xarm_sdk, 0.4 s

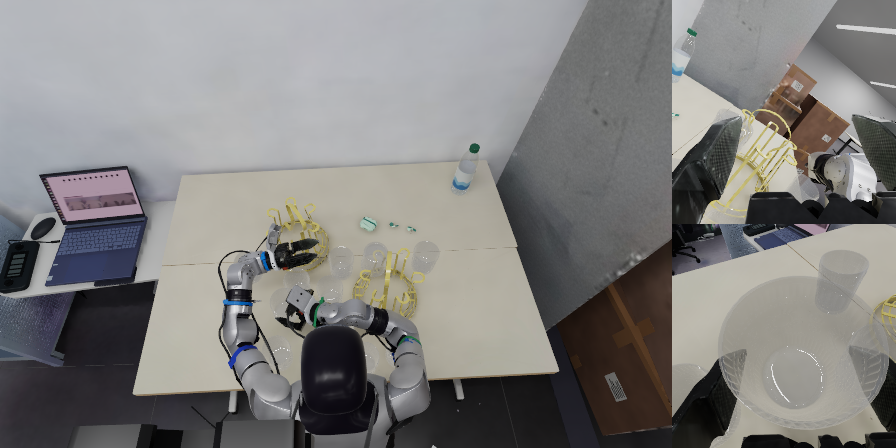R 270 137 131, 39 80 -46, 89 -45 -2, 75. L 361 45 277, 9 -98 20, -81 4 59, 81. Camera -129 -6 1128, 55 -1 -83, -6 -100 -3
right.set_servo_cartesian([269.5, 137.5, 130.8, -177.6, -62.3, 61.2])
right.set_gripper_position(780)
left.set_servo_cartesian([360.6, 45.3, 277.2, 71.2, -51.4, 20.4])
left.set_gripper_position(844)

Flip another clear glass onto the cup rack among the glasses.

right.set_servo_cartesian([256.2, 82.3, 169.3, -172.1, -70.6, 56.7])
right.set_gripper_position(607)
left.set_servo_cartesian([352.0, 25.5, 281.2, 64.0, -46.5, 21.3])
left.set_gripper_position(850)
